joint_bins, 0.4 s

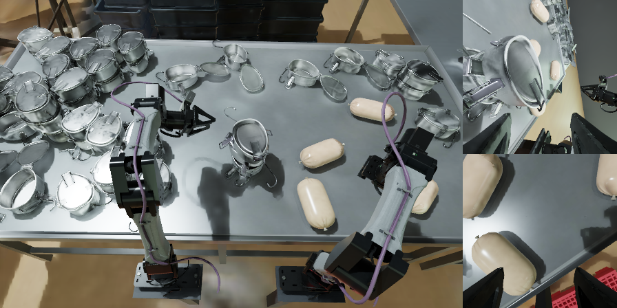R joints -35 77 80 -70 -1 1, 246 -392 270, 33 -21 -92, -57 -82 -2, 57. L joints 6 113 100 -60 69 -2, 428 112 285, 20 -92 -34, -21 -38 90, 48. Camera -125 39 969, 54 0 -84, 2 -100 2

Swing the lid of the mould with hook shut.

done
